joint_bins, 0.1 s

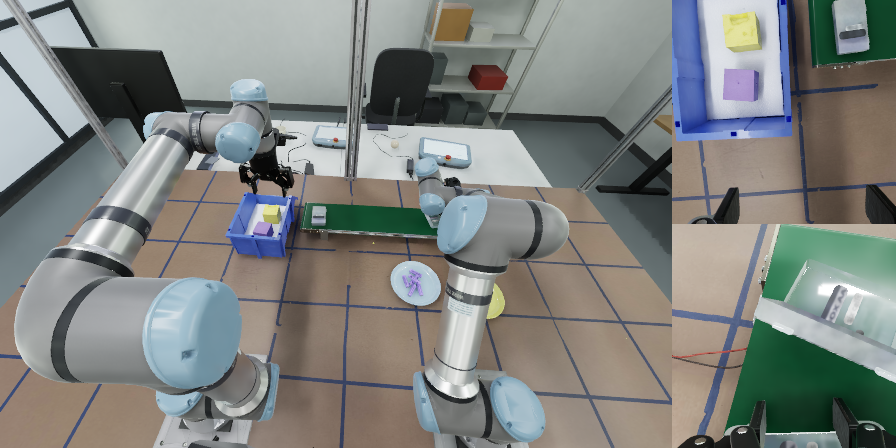R joints 88 -55 89 -133 -119 74, 700 -391 88, 10 -47 -88, -98 -21 0, 49. L joints -88 -88 -88 -91 90 6, 489 254 362, 2 2 -100, -7 -100 -2, 87. Camera -115 29 936, 66 3 -75, 6 -100 2

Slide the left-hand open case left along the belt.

129 127 128 130 131 129 144 128 128 128 128 128 128 254
